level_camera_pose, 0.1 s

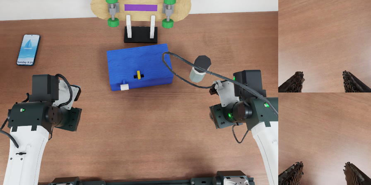R 250 718 208, -8 97 25, 96 0 30, 47. L -229 717 200, 5 97 25, 97 1 -24, 47. Camera 891, -1 93 37, 100 1 0
R562679302492597525596500530047 L443679300505597525597501476047

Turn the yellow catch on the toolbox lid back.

L443680298505597525598500478046
